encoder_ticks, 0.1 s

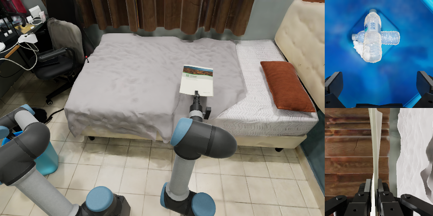R joints -196 -72 130 -241 -77 91, 602 -226 666, 100 -5 6, 6 0 -100, 6. L joints -126 -51 71 -111 -90 76, 321 924 423, 0 0 -100, -38 -93 0, 85. Camera -211 -69 1475, 64 4 -76, 7 -100 0
-182,1225,3528,-694,1169,3082,6,617,1471,2860,789,1024,2916,85

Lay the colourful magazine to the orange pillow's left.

-352,1330,3413,-688,1348,3093,0,617,1471,2860,789,1024,2916,85
